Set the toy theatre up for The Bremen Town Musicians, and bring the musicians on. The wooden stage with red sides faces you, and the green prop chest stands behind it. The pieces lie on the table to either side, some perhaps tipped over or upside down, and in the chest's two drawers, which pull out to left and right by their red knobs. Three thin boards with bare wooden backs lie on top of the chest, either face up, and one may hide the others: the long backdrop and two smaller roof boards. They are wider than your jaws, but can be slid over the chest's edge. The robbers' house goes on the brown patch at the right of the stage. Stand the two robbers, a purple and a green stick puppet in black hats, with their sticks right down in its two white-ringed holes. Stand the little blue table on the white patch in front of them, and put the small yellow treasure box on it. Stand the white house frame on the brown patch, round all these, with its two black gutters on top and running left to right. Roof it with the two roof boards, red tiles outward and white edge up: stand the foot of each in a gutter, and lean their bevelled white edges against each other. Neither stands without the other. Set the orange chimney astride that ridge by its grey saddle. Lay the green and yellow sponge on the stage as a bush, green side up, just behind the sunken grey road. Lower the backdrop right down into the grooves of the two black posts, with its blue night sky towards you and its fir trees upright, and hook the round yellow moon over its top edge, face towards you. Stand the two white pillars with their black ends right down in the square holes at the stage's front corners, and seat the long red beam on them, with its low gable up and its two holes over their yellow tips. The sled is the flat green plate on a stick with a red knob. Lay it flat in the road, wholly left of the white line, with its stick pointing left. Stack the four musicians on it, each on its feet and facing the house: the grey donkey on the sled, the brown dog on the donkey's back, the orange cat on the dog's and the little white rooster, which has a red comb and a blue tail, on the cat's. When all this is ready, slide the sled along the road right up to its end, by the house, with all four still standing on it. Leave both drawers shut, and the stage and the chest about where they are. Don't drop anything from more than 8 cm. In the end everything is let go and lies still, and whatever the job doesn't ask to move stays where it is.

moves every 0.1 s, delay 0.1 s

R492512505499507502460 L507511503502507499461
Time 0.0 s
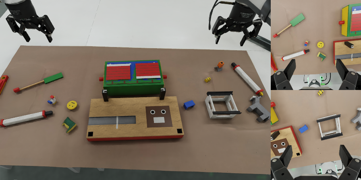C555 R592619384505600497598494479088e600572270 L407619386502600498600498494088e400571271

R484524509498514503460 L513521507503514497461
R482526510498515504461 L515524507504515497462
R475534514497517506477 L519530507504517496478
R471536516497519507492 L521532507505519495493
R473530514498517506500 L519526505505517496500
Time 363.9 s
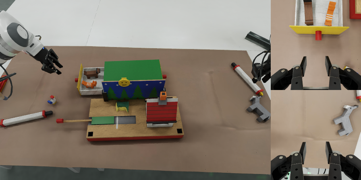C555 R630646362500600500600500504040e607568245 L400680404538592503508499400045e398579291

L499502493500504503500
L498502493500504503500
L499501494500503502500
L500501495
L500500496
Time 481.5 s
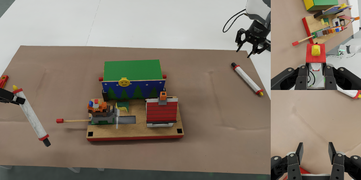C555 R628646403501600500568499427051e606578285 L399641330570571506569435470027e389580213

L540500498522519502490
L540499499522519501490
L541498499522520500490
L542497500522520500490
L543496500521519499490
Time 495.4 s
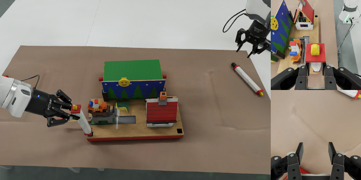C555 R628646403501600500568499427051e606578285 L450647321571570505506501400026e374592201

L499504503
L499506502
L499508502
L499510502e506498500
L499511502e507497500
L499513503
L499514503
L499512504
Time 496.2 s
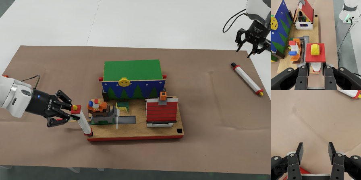C555 R628646403501600500568499427051e606578285 L450648321571570504506500400026e374592201

L499511505
L499509505
L499508506
L499508506
L499508506
L499507506
L499506506
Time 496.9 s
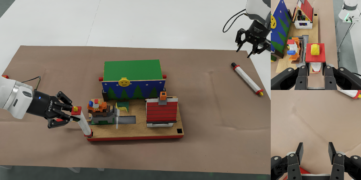C555 R628646403501600500568499427051e606578285 L450649320571570504506500400026e374592201

L499506505
L499506504
L499506503
L499506502
L498506502
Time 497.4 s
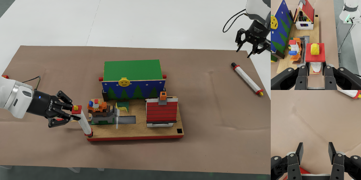C555 R628646403501600500568499427051e606578285 L450649321572569505506501400026e376591201

L498506501
L498506501
L498506501
L498506501
L498506501
L498506501
L499499501501500501490
L500493500500500500490
L500493500
L500493500
L500493500
L500493500
L500493500
L500493499
L500494499
L501495498
L501497497
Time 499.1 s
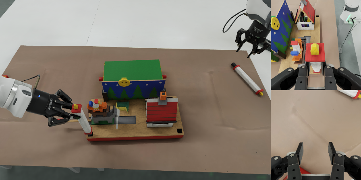C555 R628646403501600500568499427051e606578285 L450648322572569506507502400027e376591201

L501498496
L501499496
L500499497
L500500498
hold
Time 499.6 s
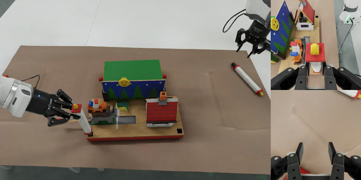C555 R628646403501600500568499427051e606578285 L450647322572569505506501400027e376591201

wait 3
L499499500501500500490
L498498500503501499490
L498499500
L498501500
L499503500
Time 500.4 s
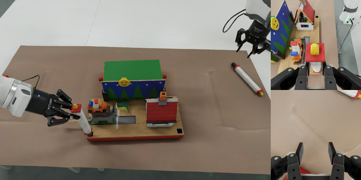C555 R628646403501600500568499427051e606578285 L450647322572569505507501400027e376591201

L499505500
L499507500503501499490
L499509500e504502497
L500511500e505501497
L500512500
L500510501
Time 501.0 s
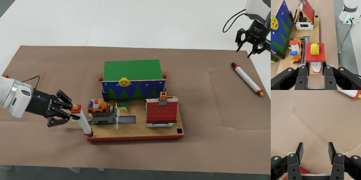C555 R628646403501600500568499427051e606578285 L450648321572569505506500400027e376591201

L500508502
L500506503503500499490
L500506503503500499490
L500506503
L499506502
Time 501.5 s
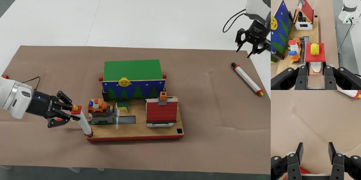C555 R628646403501600500568499427051e606578285 L450649321573568505505501400027e376591201

L499506502
L499506502
L499506501
L498506501
L498506501
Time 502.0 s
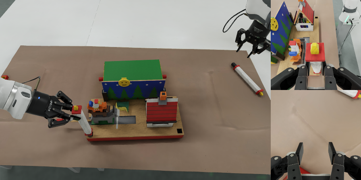C555 R628646403501600500568499427051e606578285 L450649321574567505505502400026e377591201

L498506501
L498506501
L499500501
L500493500500500500490
L500493500
L500493500
L500493500
L500493500
L500493500
L500493500
L500494499
L500495499
L500497498
L500499497
L500500496
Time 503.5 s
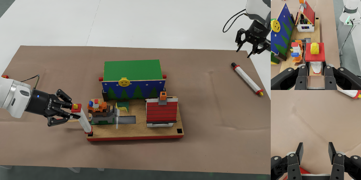C555 R628646403501600500568499427051e606578285 L450647322574567506506503400026e377591201

L500500496
L500500497
hold
hold
hold
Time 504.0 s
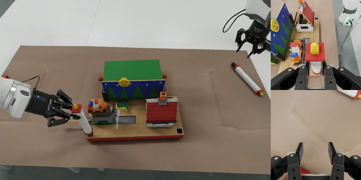C555 R628646403501600500568499427051e606578285 L450647321574567505505502400026e377591201

hold
hold
L499498500
L498497501502500499490
L498500501
L499502501
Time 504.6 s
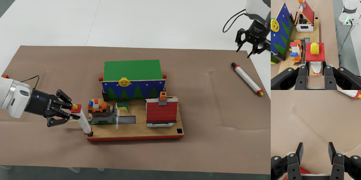C555 R628646403501600500568499427051e606578285 L450647321574568505505502400026e377591201

L499505501
L499508501
L499510501
L499511501e506499499
L499512501e506499499
L498512502
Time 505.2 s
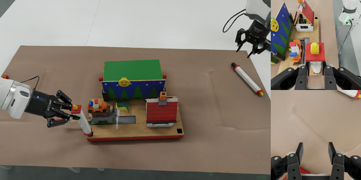C555 R628646403501600500568499427051e606578285 L450648321574568505505502400026e377591200

L499511503
L500509503
L500507503
L500506504
L500506504
L500506504
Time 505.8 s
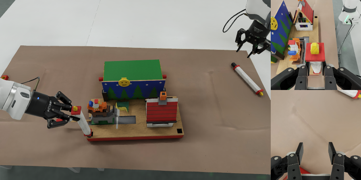C555 R628646403501600500568499427051e606578285 L450649321573568505505501400026e377591200

L500506504
L501506503
L501506503
L501504502
hold
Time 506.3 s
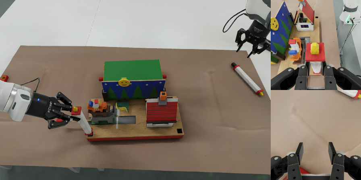C555 R628646403501600500568499427051e606578285 L450651321574567506505504400027e378591200

L501497501
L501497501
L501497501
L501497501
L501497501
L501497501
L501497501
L501498501
L501498501
L501502501
L501507501
L501508501
L501511501
L501513501
L501515500
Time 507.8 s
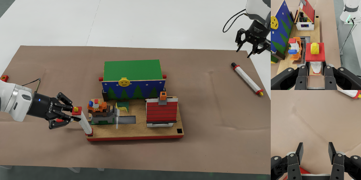C555 R628646403501600500568499427051e606578285 L450652322574567506506503400027e379591201

L501514499e505496503
L501515499e506497502
L500516499
L498518499
L498516498
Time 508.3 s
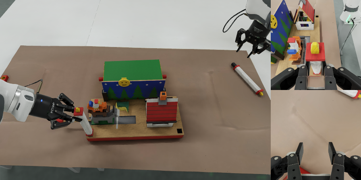C555 R628646403501600500568499427051e606578285 L451654322574567506506502400026e379589202

L498513498
L498511498
L498510498
L497510498
L497509499
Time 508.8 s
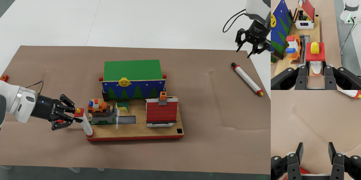C555 R628646403501600500568499427051e606578285 L450656322574567506506502400026e380589202

L498506499
L499502500
L499500500
hold
hold
L499500500500500501518
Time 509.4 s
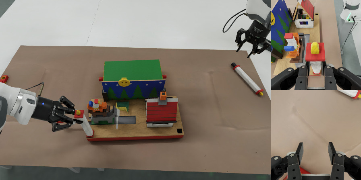C555 R628646403501600500568499427051e606578285 L450657322574567506505503400026e380589202

L499500500500500501518
L499500500500500501518
L499499500500500501510
L500499499
hold
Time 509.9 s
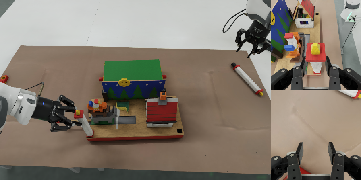C555 R628646403501600500568499427051e606578285 L450658322574567506506503400044e381589202

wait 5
R515500498506495499500 L496495499
R530500496511490498500 L491491498
R532501494511489498500 L491490498500500499500
R538502487512487497500 L481481496
R539502485514486497500 L473473493
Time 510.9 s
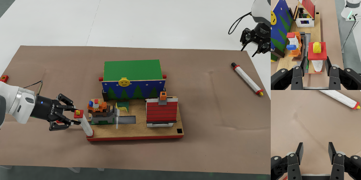C555 R635646404502600508573504432051e607576281 L448656323573568507505504400044e381589201

R532502487513487497500 L472472492
R533503486513486498500 L469468492e511512484
R534503486514485498500 L468468491e511510486
R529504489513486498500 L472472491
R531506488514486498500 L468482501496496503500
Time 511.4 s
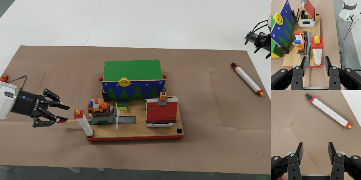C555 R649645401503597524584511446051e608572272 L438647322574567507505505400044e384592198

R529507489514485498500 L464491510494492507500
R526507490513486498500 L467497514493491509500
R523515490514486497500 L464500519491490510500
R518523492515486497500 L461503523490490512500
R513526493513487497500 L464505523490491511500
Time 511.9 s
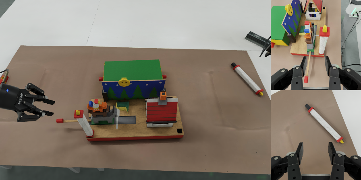C555 R661647398500591541592516463051e610571266 L425643326566574513515503401044e388591197

R511532492513486496500 L463505526489490512500
R511535493514486496500 L461506527488489513500
R510531493513487496500 L465506525489490512500
R511536493513487495500 L463506527489490512500
R512539496513486495500 L461506528489489513500
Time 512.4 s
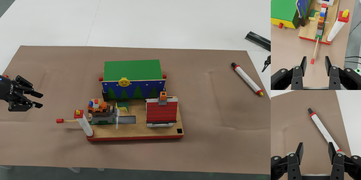C555 R665658397494583556597518483051e610571265 L412644334552584514529499404044e394585205

R512537498512488495500 L464506526490490512500
R514541499512488494500 L462506528490489512500
R515544500512487494500 L460506529490489513500
R514540500511488494500 L464506528491489511500
R515543500511487494500 L462507530491489512500
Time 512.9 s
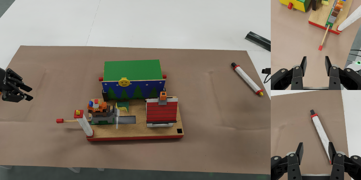C555 R668670395487571569599516502051e612572270 L399644341536593512542496409044e398578215

R514543501512486495500 L460508531491488513500
R513538502511487496500 L463508529492489512500
R515540503512486496500 L462507531491489512500
R515538505513487496500 L462508530491489512500
R514537506513487496500 L463508529492490511500
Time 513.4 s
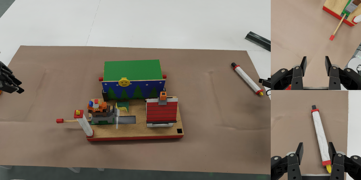C555 R671684393479561576598509520051e617576278 L386644350519598509555497416044e400574226

R513529506508491497500 L474508524494493508500
R509526511506493497500 L478508521494494506500
R505522515505495497500 L480507518495494506500
R502520517505495498500 L481507517495494506500
R501520515504496498500 L483507515495495505500
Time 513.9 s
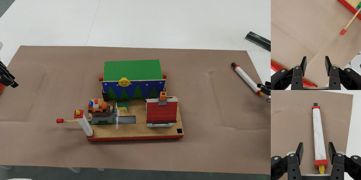C555 R673692394472554580595504530051e622581285 L377645356508600505562499422044e400571236

R502520513503496498500 L485507514496496504500
R503518512503497498500 L487508513496496504500
R503517511503497499500 L487508512496496503500
R503516511503497499500 L488508511496496503500
R503516510503497499500 L488508511496497503500
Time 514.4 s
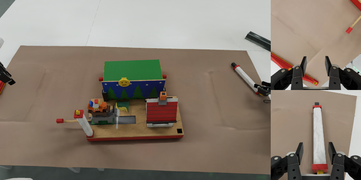C555 R673697397470552580594502534051e624584289 L373644359503600504566501425044e400570240

R503514509502498499500 L490508510496498503500
R503512507 L493508509496498502500
R503510506 L496508507497499501500
R502508505 L497508506497499500500
R502507505 L497508504497499500500
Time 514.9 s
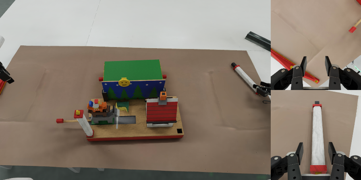C555 R673699399469551580594502535051e625586291 L371645360500600503567502426044e400570242

R502507504 L497508504497499500500
R502506503 L498507504
R502503502 L498506504
L499503502
hold
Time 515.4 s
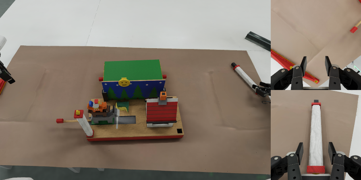C555 R674701400469550580593501536051e626587293 L370647362500600501568500426044e400570245

R499498499 L500498498
R499498499 L501497497
R499498499 L501498497
R499498499 L501499497
R499498499 L501499497
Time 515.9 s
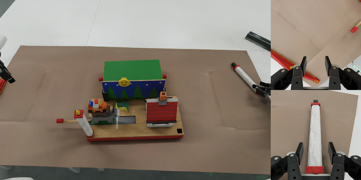C555 R674701400469550581593501536051e626587293 L370647362500600500568500426044e399569246

R499498499 L501499497
R499498499 L501499497
R499498499 L501499497
R496502505 L501499497
R494505510 L501499498
R493508513 L501500498
R495509511 L501501498
R498511511 L501502498
R501513511 L501502499
R501514512 L501502499
